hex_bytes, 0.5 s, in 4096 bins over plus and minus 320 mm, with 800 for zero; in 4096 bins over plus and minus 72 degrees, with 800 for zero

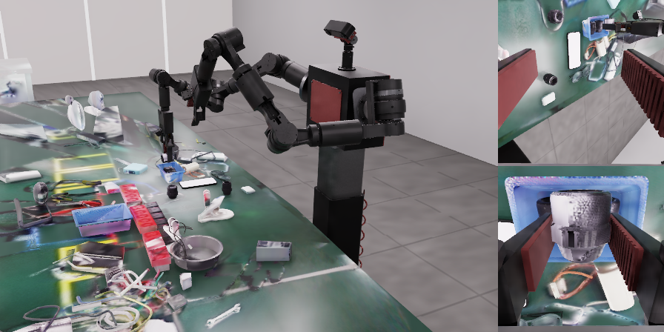R -363 745 2155, 1 100 0, -43 1 90, 42. L -193 430 1695, -25 70 67, -24 -71 66, 67. Camera 846, 0 34 94, 100 0 0

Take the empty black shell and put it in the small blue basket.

7B580E88C800800800B7480080080080080080033F
